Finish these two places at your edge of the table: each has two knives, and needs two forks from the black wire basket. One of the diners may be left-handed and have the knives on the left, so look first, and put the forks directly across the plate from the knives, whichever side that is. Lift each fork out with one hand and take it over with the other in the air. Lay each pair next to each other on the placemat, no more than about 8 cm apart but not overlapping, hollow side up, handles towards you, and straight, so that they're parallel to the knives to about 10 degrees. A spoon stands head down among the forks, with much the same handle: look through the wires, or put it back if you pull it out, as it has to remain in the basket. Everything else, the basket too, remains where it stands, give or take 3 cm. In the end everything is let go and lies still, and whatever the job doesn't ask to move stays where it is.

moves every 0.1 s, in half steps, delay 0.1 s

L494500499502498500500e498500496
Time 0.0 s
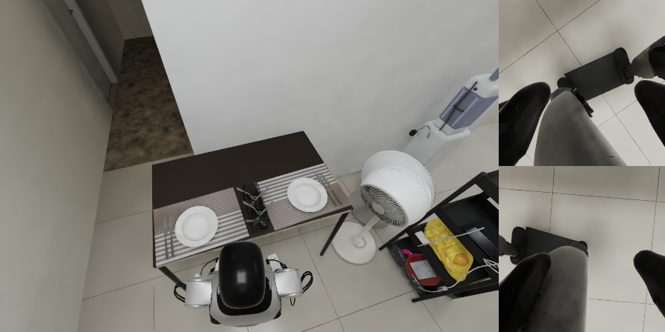C551 R524815329483588544593499537070e531731297 L460815324518591538595494469070e454729293

L474498500506494505500e491504485
L448494499513488509500e485506471
L416488499519482516500e474506454
L396476495524480520500e469504437
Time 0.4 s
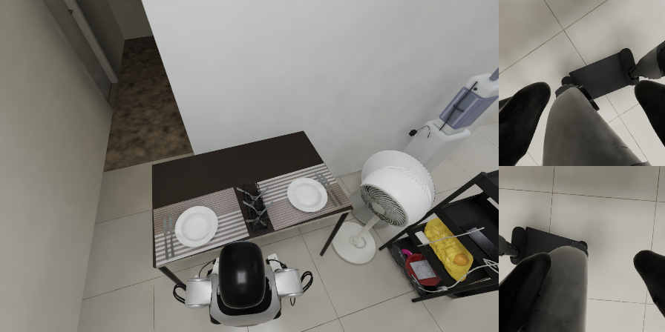C551 R524815329483588544593499537070e531731297 L454815322513590541596498474070e452729289

L378462493530480525500e466500427
L364444492536482529500e463492422
L365428486537484531500e463484422
L377412485537488531500e465476417
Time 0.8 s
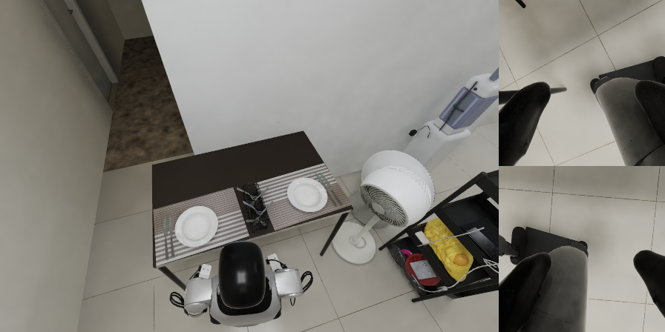C551 R524815329483588544593499537070e531731297 L434809317495584555598515485070e446729276

L391402486536492529500e467470417
L413396490534498527500e472464425
L432398494530502523500e476464436
L446410493526502520500e481464446
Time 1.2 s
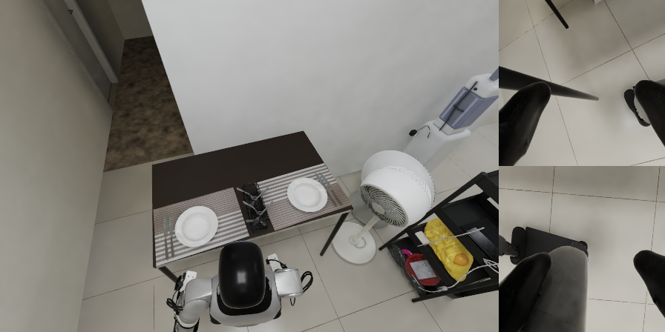C551 R524815329483588544593499537070e531731297 L416795312480571568594533492070e441724262

L462424501521502514500e485470463
L476446502515502509500e490480475
L482468502509500507500e493488487
L484484503506498505500
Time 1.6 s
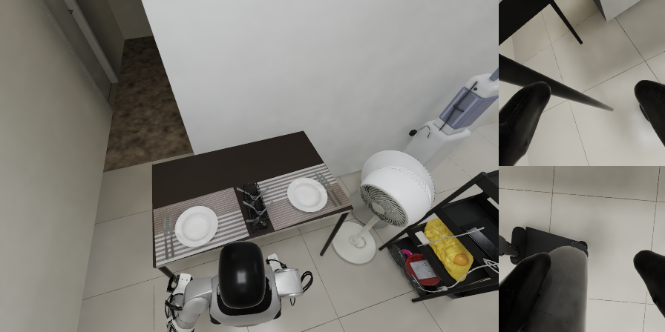C551 R524815329483588544593499537070e531731297 L412784311478562576591540494070e439720256

L484490499
L486494497
L486492497
L486494497
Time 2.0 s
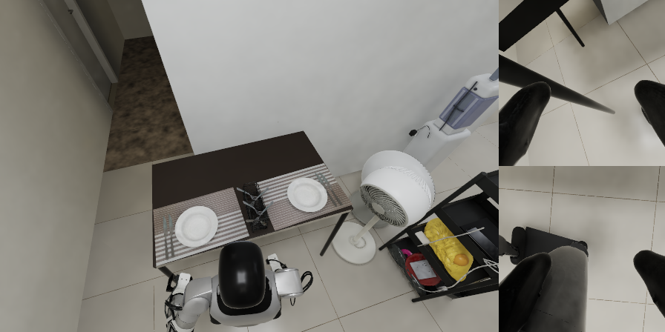C551 R524815329483588544593499537070e531731297 L412783312477560576591541495070e438720255

L490494497
L492496497
L494496497
L496498500
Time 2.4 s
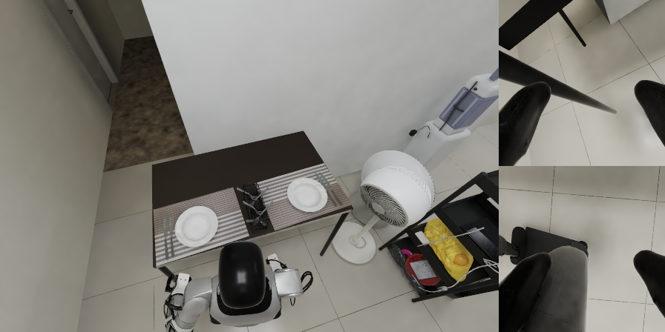C551 R524815329483588544593499537070e531731297 L410783311477560576591542495070e438719255

hold
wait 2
R504498500 L500500498
R508496503504500500500 L502498498
R515492507510500499500 L508492497498500498494
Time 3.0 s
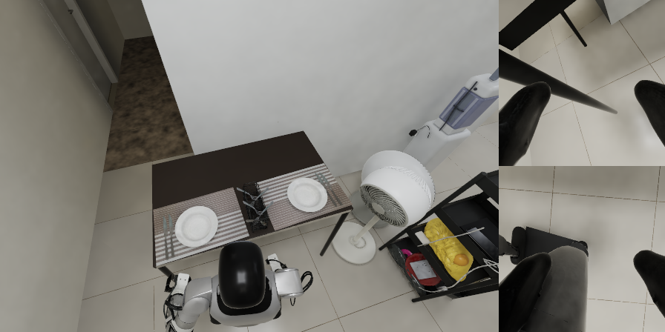C551 R524815329483588544593499537070e532731297 L410783311476560576591542495070e438719255

R527486512514500497500 L516484497498502496494
R531484515516500497500 L522480498501504494500
R531480517518498498500 L524478500501504494500
R529482517518498498500 L522480500501504494500
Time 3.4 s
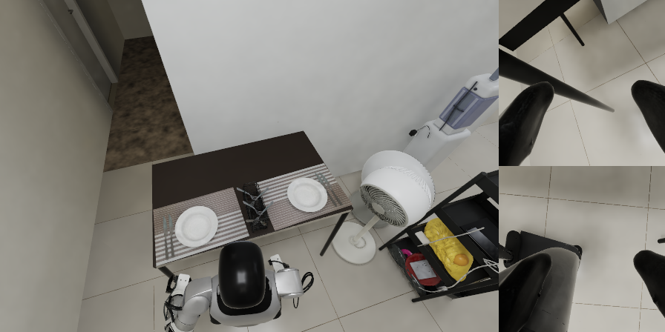C551 R528814329484586549593496537070e533731295 L412781310478561576591540494065e438717252

R527480516518498498500 L522480502501504494500
R527478516518498498500 L524478502501504494500
R535472511520498496500 L528470502501504492494
R541466514522496496500 L532464503501506492494
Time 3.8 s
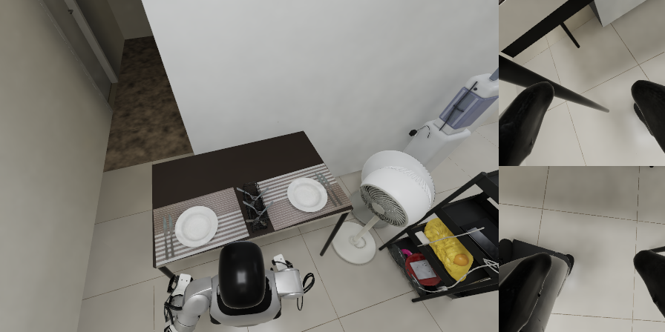C551 R533810332484580558592491538070e536731292 L416777309481562576593537492063e439714248

R547454518529494493500 L536454507503508490492
R546446522531492493500 L537446511503510488494
R550434521531490491500 L541436518505512484491
R548426520531488491500 L542430522505512484493
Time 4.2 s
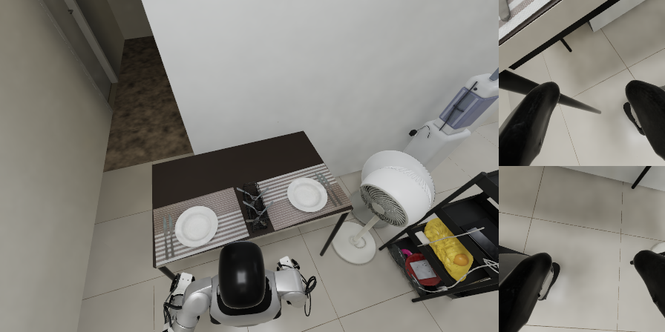C551 R540804332485573566590483539070e540730286 L420770309487563577594533489054e439709244

R537408531528484496487 L545420532508516483489
R528398543524482502487 L547412540508518481492
R515382560519482514475 L549402555510524477487
R506376569516482520481 L550398565512526475491
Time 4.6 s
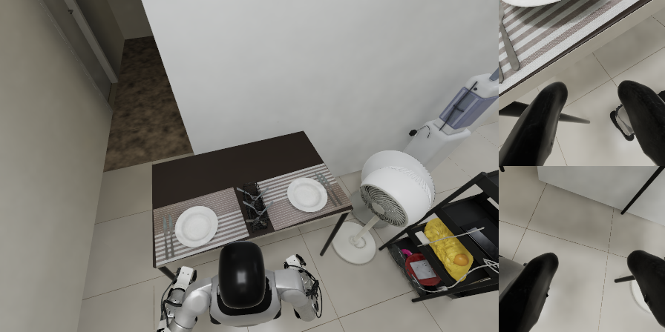C551 R546791334479564574585474546059e547727276 L427758313500561579595524481041e436702241

R502380566512484523482 L548404571512526475495
R501392556508486523491 L544414570512526477500
R502414542507490517495 L533434557510522481500
R505430533505494512500 L524452544507516487500
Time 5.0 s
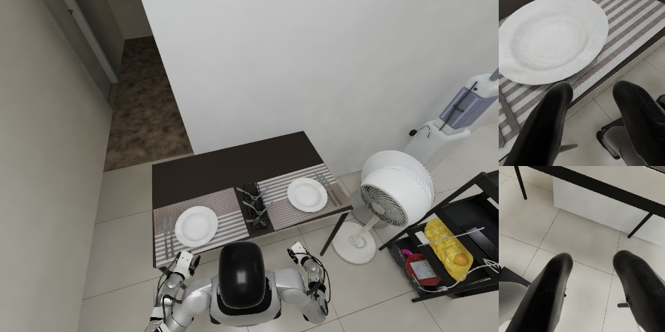C551 R546771345462556574581482556033e554722274 L436740326524554581593512465032e427698246

R506446527505496508500 L515470529505510490500
R508452525505498507500 L514478525507508493500
R508454523505498507500 L510482521507508495500
R508452525507498507500 L508486521504506496500
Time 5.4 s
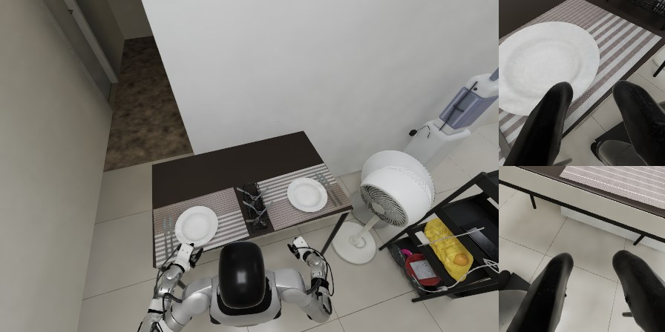C551 R545765348456554572580486559033e556720275 L439735331532550580591507459032e424699250

R508452527507498507500 L510488519502508496500
R508452527506498505500 L510488521503508494500
R508452527506498505500 L510488521503508494500
R506454525506498505500 L508490519503506494500
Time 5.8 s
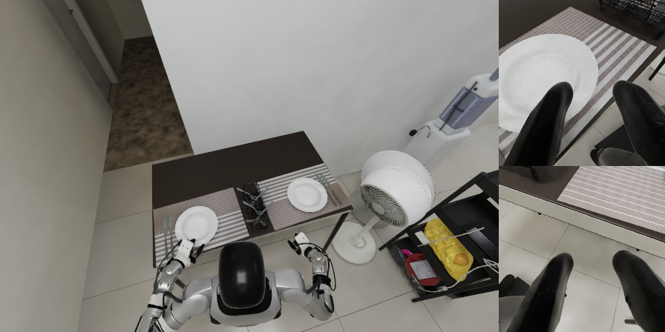C551 R545760350452552571579489561033e558719276 L440733335537547580589506455032e422700254

R506454525507498507500 L508490519502506496500
R506452525508498505500 L508490521504506496500
R506450527508498505500 L510490521504508496500
R506450527508498505500 L510492521505508494500
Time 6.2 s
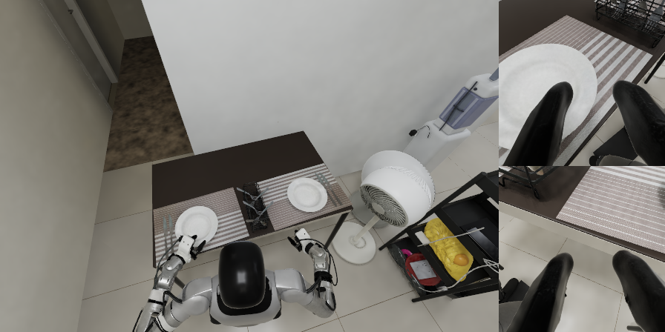C551 R544755353449550570577491563033e560718278 L442731339541545579588505452032e421701257

R506450527508498505500 L510492523504508496500
R506450525506498505500 L510490523504508496500
R504450524506498505500 L512488523504508496500
R504452524507498507500 L510490521502508496500
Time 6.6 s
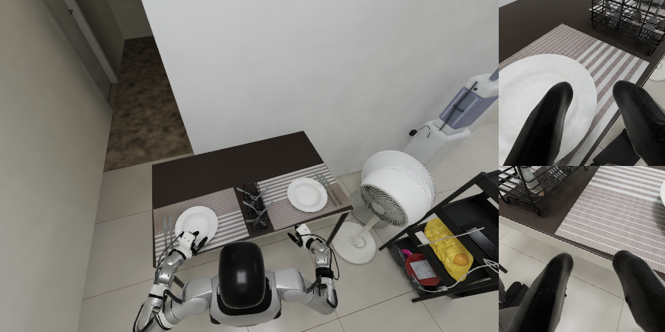C551 R544749356445548569576493565033e561717281 L444730343547541578585503448032e419703262

R504452526508498505500 L510494521502508496500
R506450527508498505500 L510494521504508496500
R506450525506498505500 L510494523505508494500
R504448524508498505500 L510492525507508495500
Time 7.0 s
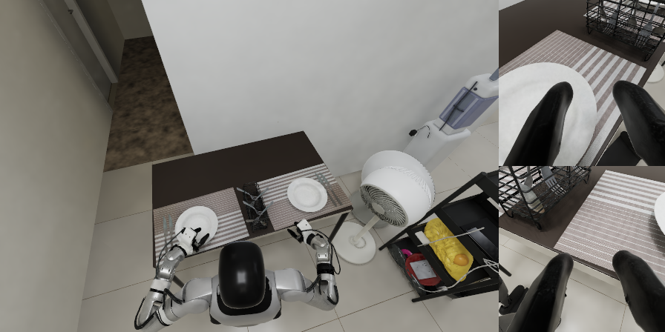C551 R543745359443546568575495566033e563716283 L445729346551540576583502444032e419704265

R504448526508498505500 L510492525506508497500
R504448526508498505500 L510494523506508497500
R504448524508498505500 L512492525506508497500
R504452522508500505500 L510492523506508497500
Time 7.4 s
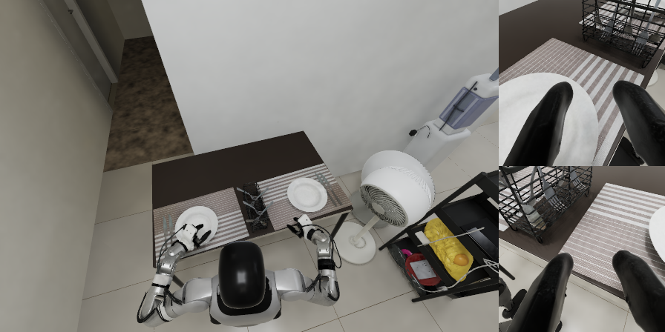C551 R542739362440544566573497568033e564715286 L447729350556536575580500440032e418706270

R504452524508500505500 L510494523504508498500
R504450524508498505500 L510494523506508499500
R504448524508498505500 L512496525506508497500
R506452523506500505500 L510496523506506497500
